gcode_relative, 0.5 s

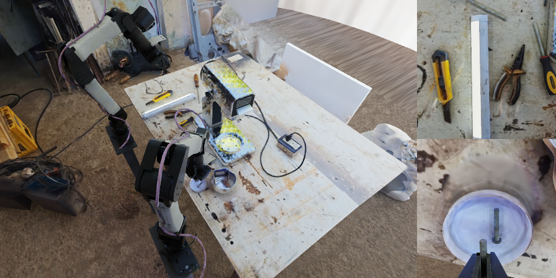R 188 -138 51, -1 -1 -100, 34 -94 0, 4. L 279 363 307, 47 2 -88, 3 -100 -1, 90. Camera -10 -547 841, 34 55 -76, 85 -53 0

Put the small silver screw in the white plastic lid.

T1 G91 G1 X-4.0 Y9.7 Z-26.0 A0.0 B0.0 C0.1 S0.0
